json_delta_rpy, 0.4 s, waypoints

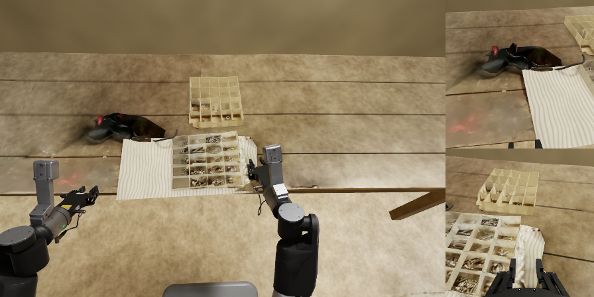R 527 -146 145, 86 16 -48, 18 -98 0, 28. L 441 372 133, 74 -4 -67, -4 -100 1, 31. Camera 157 7 858, 51 -5 -86, -3 -100 4

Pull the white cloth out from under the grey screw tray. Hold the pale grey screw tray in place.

{"right": {"position": {"x": 53.6, "y": 153.2, "z": -59.7}, "rotation": {"roll": -2.9, "pitch": 15.5, "yaw": -7.0}, "grip": 0.28}, "left": {"position": {"x": 74.2, "y": -60.4, "z": -61.7}, "rotation": {"roll": 1.4, "pitch": 4.3, "yaw": 15.6}, "grip": 0.36}}
